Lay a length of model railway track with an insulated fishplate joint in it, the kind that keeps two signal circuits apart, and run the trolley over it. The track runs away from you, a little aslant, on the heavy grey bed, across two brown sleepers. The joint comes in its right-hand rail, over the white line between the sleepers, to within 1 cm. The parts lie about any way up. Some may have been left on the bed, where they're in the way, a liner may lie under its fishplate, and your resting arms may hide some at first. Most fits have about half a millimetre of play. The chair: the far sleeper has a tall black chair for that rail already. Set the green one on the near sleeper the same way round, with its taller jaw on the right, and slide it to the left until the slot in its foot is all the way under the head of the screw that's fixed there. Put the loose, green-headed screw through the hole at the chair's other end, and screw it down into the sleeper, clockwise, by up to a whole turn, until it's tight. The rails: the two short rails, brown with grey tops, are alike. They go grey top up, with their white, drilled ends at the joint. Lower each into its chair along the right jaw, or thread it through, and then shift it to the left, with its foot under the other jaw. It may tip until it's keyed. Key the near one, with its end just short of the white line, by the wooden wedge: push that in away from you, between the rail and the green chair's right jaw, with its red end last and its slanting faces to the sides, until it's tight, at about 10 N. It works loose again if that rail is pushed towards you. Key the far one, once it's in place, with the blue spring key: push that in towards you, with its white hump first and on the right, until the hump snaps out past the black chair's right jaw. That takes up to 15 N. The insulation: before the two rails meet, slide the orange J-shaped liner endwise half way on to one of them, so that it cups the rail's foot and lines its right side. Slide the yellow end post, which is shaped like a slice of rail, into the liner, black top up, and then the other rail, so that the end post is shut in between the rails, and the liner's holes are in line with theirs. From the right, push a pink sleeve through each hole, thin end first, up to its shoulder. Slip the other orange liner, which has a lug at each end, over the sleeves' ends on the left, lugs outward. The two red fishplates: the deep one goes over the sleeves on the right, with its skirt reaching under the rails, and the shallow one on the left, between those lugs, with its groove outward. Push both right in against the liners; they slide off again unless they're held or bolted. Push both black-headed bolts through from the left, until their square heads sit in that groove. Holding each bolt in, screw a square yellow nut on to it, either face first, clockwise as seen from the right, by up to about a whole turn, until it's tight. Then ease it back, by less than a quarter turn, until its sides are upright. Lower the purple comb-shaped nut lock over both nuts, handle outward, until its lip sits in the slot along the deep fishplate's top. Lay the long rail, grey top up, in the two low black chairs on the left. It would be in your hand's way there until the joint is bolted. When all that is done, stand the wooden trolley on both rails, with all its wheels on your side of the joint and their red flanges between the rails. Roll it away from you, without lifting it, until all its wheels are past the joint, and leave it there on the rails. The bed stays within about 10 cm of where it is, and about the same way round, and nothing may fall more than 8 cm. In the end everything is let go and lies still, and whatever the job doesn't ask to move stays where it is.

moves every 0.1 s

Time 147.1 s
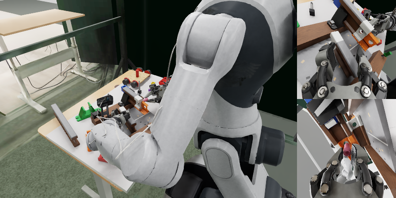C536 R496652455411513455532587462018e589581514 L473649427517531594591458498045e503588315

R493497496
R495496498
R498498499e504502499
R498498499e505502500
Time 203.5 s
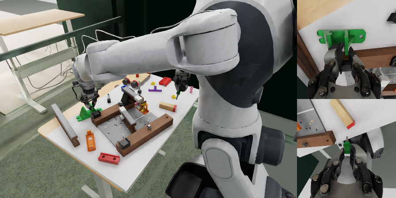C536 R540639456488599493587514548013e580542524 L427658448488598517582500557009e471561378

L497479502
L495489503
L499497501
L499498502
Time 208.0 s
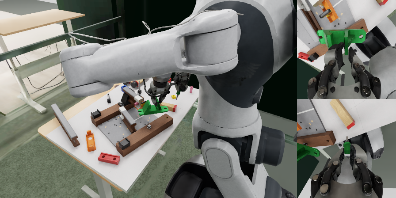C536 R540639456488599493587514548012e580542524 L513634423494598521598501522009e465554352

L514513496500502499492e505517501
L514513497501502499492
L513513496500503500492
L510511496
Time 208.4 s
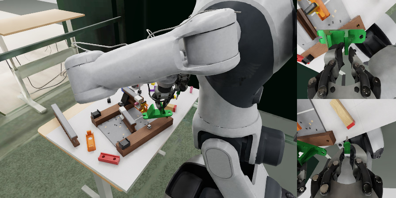C536 R540639456488599493587514548012e580542524 L518638422495598522598501519009e466559352

L508509498e504513500
L506508498500501500492e505514498
L507506499
L506505499
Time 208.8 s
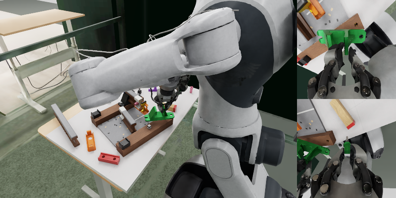C536 R540639456488599493587514548012e580542524 L520641421495597522598501518009e468563352

L506506499500501500492
L506507498
L503504499e504510496
L502502500e504508495
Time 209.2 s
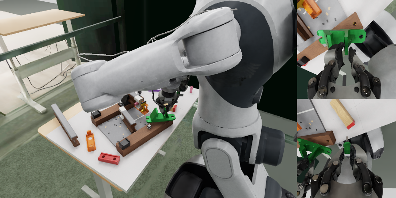C536 R540639456488599493587514548012e580542524 L521643420495598521599501517009e468565352

hold
hold
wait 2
L501505500500501499492
L501509500
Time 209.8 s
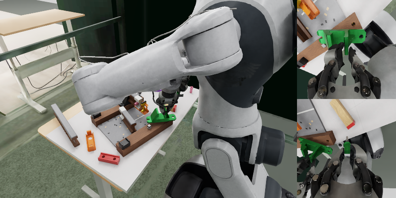C536 R540639456488599493587514548012e580542524 L522644421496598522599500516009e469567352

L500510499
L501509499
L502507499e507513492
L502507499e508515490
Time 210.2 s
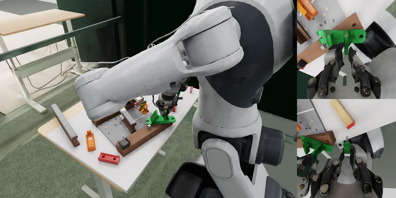C536 R540639456488599493587514548012e580542524 L522647421496598522599501516009e471570350

L502508499
L500507499
L500503500
hold
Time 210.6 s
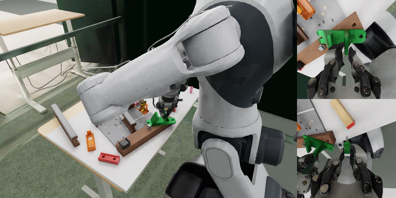C536 R540639456488599493587514548012e580542524 L522649421496598522599500516009e472572349

L500501499500500500514e502503496
L500501499500501500510e502503496
L501500499500500499507
hold
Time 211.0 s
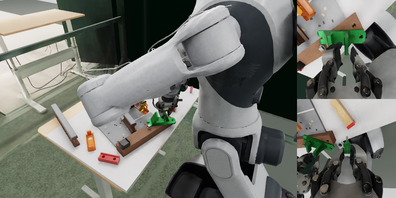C536 R540639456488599493587514548012e580542524 L522649421496597522599500516017e473573348

hold
L501501498
L501501498
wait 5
L500494498
L500487497
L497479497500502501540
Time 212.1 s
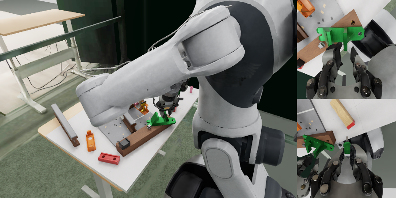C536 R540639456488599493587514548012e580542524 L523646419497598521599499515024e472572347

L495474498500504501540
L495482501501510500530e496491492
L494492503502516500512e498493491
L493498502501517500500
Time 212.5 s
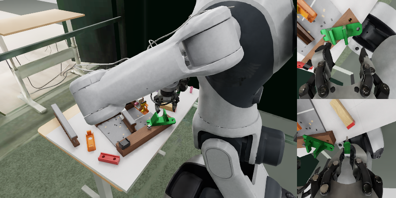C536 R540639456488599493587514548012e580542524 L522640419502597522600499496060e470567345

L492499502501517501500
L491500502501517501500
L491500502500517500500
L490500503500517501500
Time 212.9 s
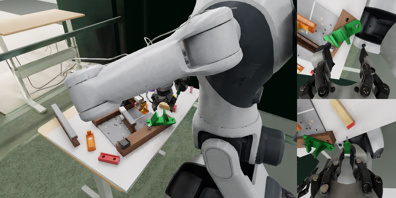C536 R540639456488599493587514548012e580542524 L520640419509597522595498469060e469563343

L490500503501517501500
L491501502501517501500
L491502502500517501500
L491503503500517500500
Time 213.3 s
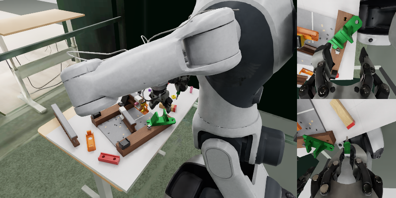C536 R540639456488599493587514548012e580542524 L518641420515597519583498444060e467560343

L491503504501517500500
L490504503501517501500
L490505503501518501500
L491506503500518501500
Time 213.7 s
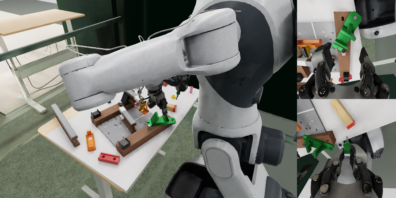C536 R540639456488599493587514548012e580542524 L515643420520597515564499424060e466557345

L491507503500517501500
L491507504501517500500
L491507503501517500500e500503506
L492507503500516501500e500503507
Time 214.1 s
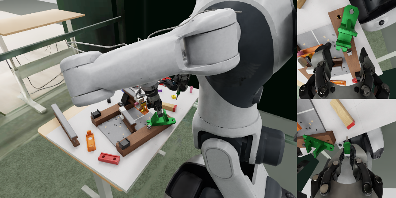C536 R540639456488599493587514548012e580542524 L512645420524597510542499409060e466557348

L494506504501514500500
L495504504501511500500
L494505503500511501500
L494505503501513501500
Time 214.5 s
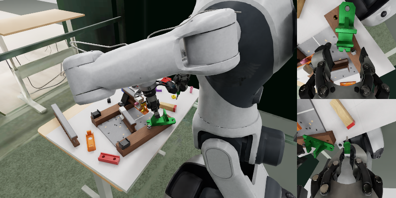C536 R540639456488599493587514548012e580542524 L511648421526597506523500403060e466558351

L494504503501511500500e496487514
L497502502500505500500e496487512
L494501501
L497501501
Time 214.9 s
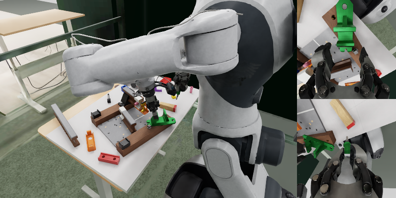C536 R540639456488599493587514548012e580542524 L510648421526596504516500401060e465555354

L498500502
L498500502
L498500501
L498500501
L499500501
L498500501
L498500501
L498500501
L498500501
L499500501
L501507502
L504513502
L506513501
L505510500e498493511
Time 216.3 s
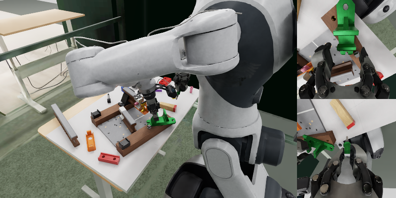C536 R540639456488599493587514548012e580542524 L512653422526596504516500401060e466557356

L503509501e497488513
L499508500
L500507501
L501507501
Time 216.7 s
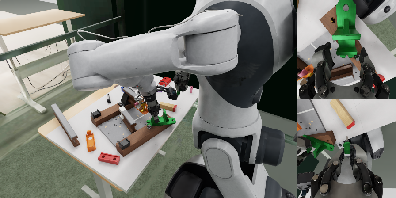C536 R540639456488599493587514548012e580542524 L512655422526597504516500401060e465555360

L502508500e499494509
L502506500e499490511
L499502500
hold
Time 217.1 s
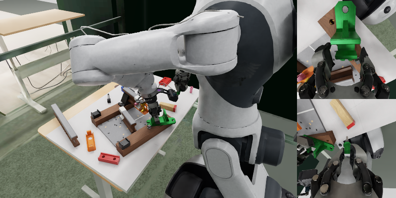C536 R540639456488599493587514548012e580542524 L513657422526597504516500401061e465553362

L499500501501500500460
L499500501501500500460
L499501500500500500460
L500500500500500500460
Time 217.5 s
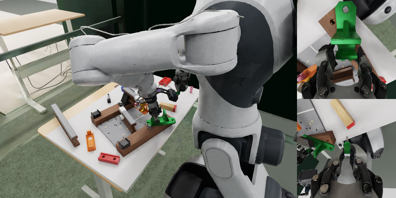C536 R540639456488599493587514548012e580542524 L513657422526596505516500401046e465553362

L500500500500500500460
L500500500500500500460
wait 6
L502500501500493500490
L505499503500486500490
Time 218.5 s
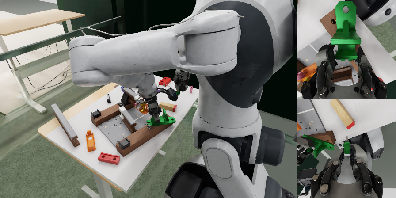C536 R540639456488599493587514548012e580542524 L513657423525597506523500403046e465554361

L504499502500491500490
L505499501500491500490
L506498502501486500490
L505498501501485499490
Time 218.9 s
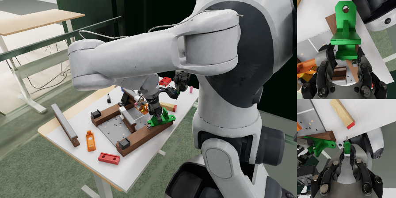C536 R540639456488599493587514548012e580542524 L514657423523597511541501409046e465555359

L504499500500485499490
L502499500500484499490
L503499500500484499490
L502500499500487499490
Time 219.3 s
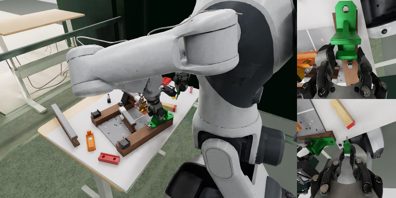C536 R540639456488599493587514548012e580542524 L514657423520597516561501420046e466557355

L503500498500490499490
L503500498500494500490
L504500498
L502500499
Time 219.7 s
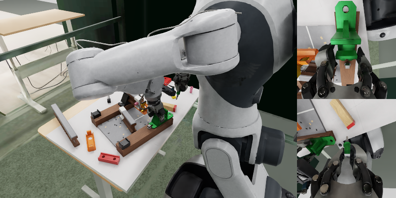C536 R540639456488599493587514548012e580542524 L515657423519597518566501425046e466558354

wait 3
L501501498
L498501496
L495500494
L495501495
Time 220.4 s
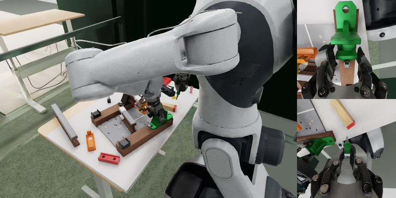C536 R540639456488599493587514548012e580542524 L514657422519596518566501425046e466558352

L495501496
L494500495
L493500494
L493500495
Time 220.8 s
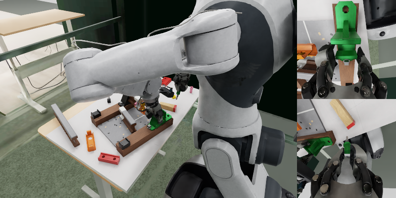C536 R540639456488599493587514548012e580542524 L512657420519596518566501425046e466557350

L494500495
L494500496
L496500497
L498500499
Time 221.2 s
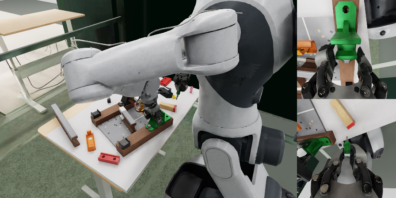C536 R540639456488599493587514548012e580542524 L511657419519596518566501425046e465556349

hold
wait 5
L500500500
L500500500499500500514
L499500500499500500510
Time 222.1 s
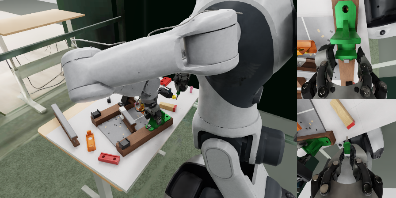C536 R540639456488599493587514548012e580542524 L511657419519597517566500425051e465556349

L499500500500500500508
L501500502
L502500502
L502500501
L502500501
L502500502
L502500502
L502500501
L502500501
L502500502
L502500502
L502500501
L502500501
L502500502
L502500502
L502500501
L502500501
L503500502
L502500501
L501492500
L500486499
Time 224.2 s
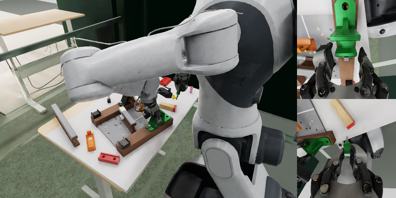C536 R540639456488599493587514548012e580541524 L510656418519597517566500425055e465555348

L494477498501498499500
L490471497502496499500
Re496491499 L482476497503489500500
Re495490498 L478484496504484500500
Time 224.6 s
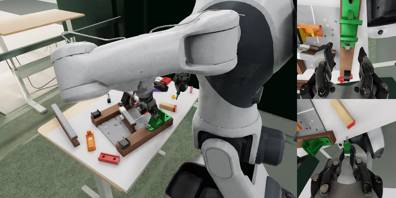C536 R540639456488599493587514547012e578540523 L504647416517596520574501433055e466549339

L475488495505481500500
L475487495505481499500
R493503488501498498490 L478488495504483499500
R485507476502497497490 L479490497504485500500e510500476
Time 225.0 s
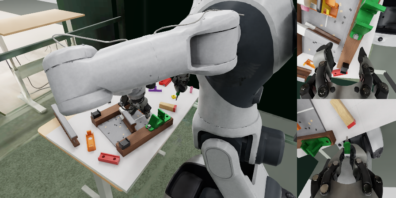C536 R538640454490599494587512548012e573540521 L494643413511595529589504454055e469546327

R482507473502496498490 L484492498503488500500e509501481
R483507472502496496490e456502473 L485492497503487499500
R482507470502496496490e455501468 L484491497503486499500
R481506472502496498490 L484492497503488500500
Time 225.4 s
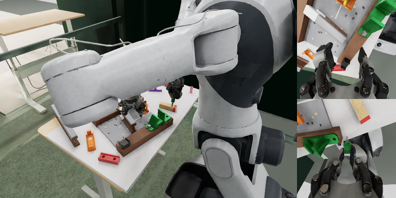C536 R531643443495600497585506552012e556541510 L487640411505594534596505472055e472546320

R483507472503496497490 L484492497503488500500
R482508470503496496490 L482491497504487500500
R483507471502496497490 L484492498504488500500
R491504484 L481491497504486500500
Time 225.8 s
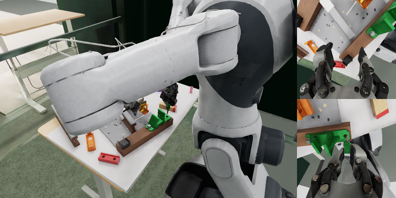C536 R525646433500600500583500556012e545543499 L479636410498593538599506491055e475544314

R498501494e494495491 L477489495504483500500
Re496492495 L474488494504481500500
L474488495504481500500
L474487495505481500500
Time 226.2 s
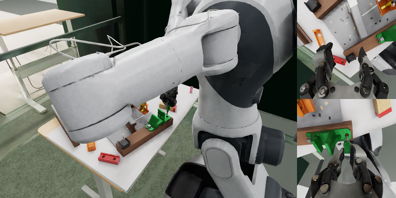C536 R524646432500600500582500557012e543542497 L469632407488591540598505518055e479542309

L473487495505482500500
L473488494504482500500
L471488494504481501500
Re498493496 L474488495504483501500
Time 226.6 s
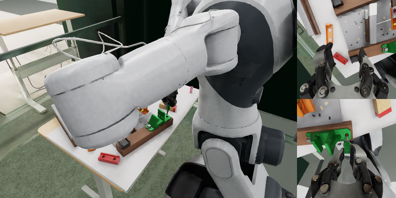C536 R525646432500600500583500556012e543542497 L458628404477589540590503544055e482541306

Re497492496 L478489496504486500500
L482491497503488501500
L488495499502493501500
L492496500502495500500
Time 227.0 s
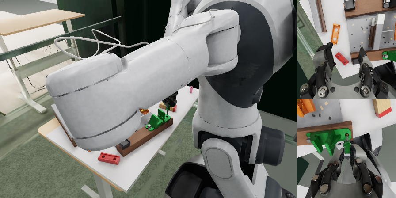C536 R524646432500600500582500557012e542540496 L453625402472588539582501557055e483540305

L490495499502494501500
L489495499502494501500
L491495499501495500500
L491495499501495501500
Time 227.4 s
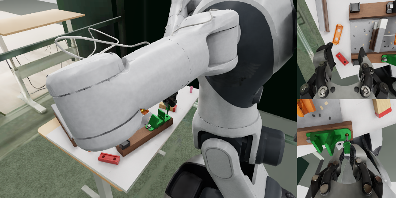C536 R524646432500600500582500557012e542540496 L449624401469587538578500563055e483540304

Re498494497 L491495500502495501500
Re498493496 L492496500502495501500
L493497499501496501500
L496498500
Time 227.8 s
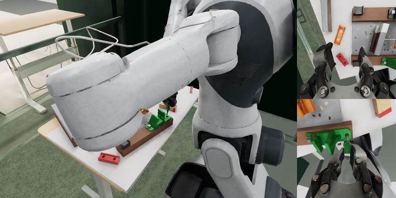C536 R524646432500600500582500557012e542538495 L447623401467587537574500567055e483540304

L497498501
L498499501
L498499501
L498499501
L498499501
L499499501
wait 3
R500503500
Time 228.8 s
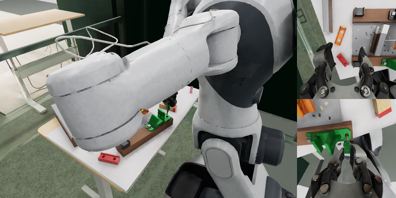C536 R524646432500600500583500556012e542538495 L446623401466586537574500567055e483540304

R499506499
R500506499
R501504499
R501502499
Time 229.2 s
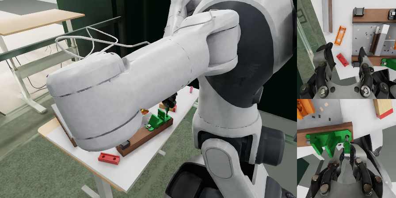C536 R524647432500600501583500556012e542539494 L447623401466586537574500567055e483540304

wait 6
R500501500
R501501499
R501503499
R501504500
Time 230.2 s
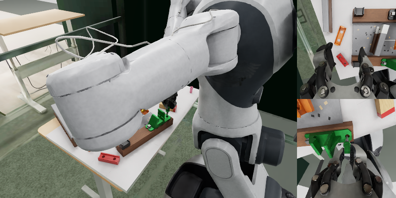C536 R524648431500600500582500557012e541540494 L447623401466586537574500567055e483540304

R500504501
R500504500
R501505500
R501505500
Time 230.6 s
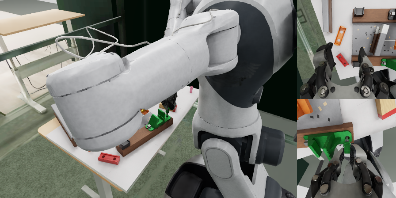C536 R524650432500600500582500557012e541541494 L447623401466586537574500567055e483540304

R501504500
R500504500
R500503500
hold
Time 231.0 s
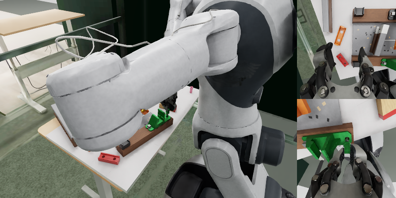C536 R524651432500600500582500557012e541542494 L447623401466586537574500567055e483540304

hold
hold
R500503500
R500505500
R500506500
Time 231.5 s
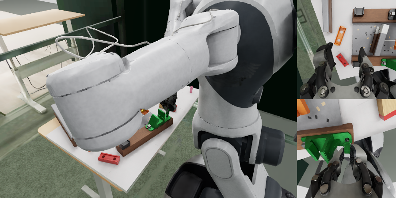C536 R524653432500600500582500557012e541543493 L447623401466586537574500567055e483540304

R500507500
R500507500
R500507500
R500504500
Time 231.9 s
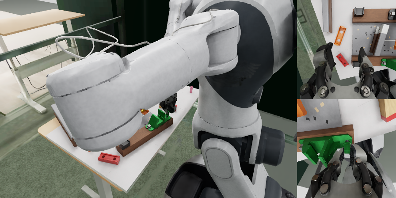C536 R524655432500600500582500557012e541545493 L447623401466586537574500567055e483540304

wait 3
R500501500
R500503500
R500502500
R500502500
R500502500
R500502500
R501502500
R501502500
R501502500
R501502500
R501502500
R501502500
R501502500
R501502500
R501502500
R500501500499508500490
R500500500499516501490
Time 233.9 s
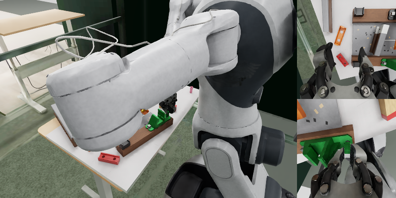C536 R524656432500600500587500550012e541546493 L447623401466586537574500567055e483540304

R500500500499519501490
R500501500499518500490
R500501500499518500490
R500501500500519500490
